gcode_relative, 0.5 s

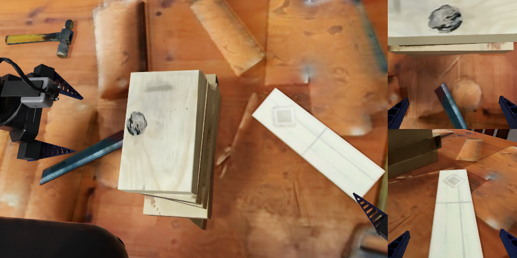R 283 -375 101, 61 72 -33, 76 -65 0, 103. L 336 175 258, 0 -50 -86, -100 0 0, 103. Camera 145 -209 891, 27 23 -94, 7 -97 -22

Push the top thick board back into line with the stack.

T1 G91 G1 X0.0 Y0.0 Z0.0 A0.0 B0.0 C0.0 S103.4
T2 G91 G1 X0.0 Y0.8 Z0.7 A0.0 B0.1 C0.1 S103.4
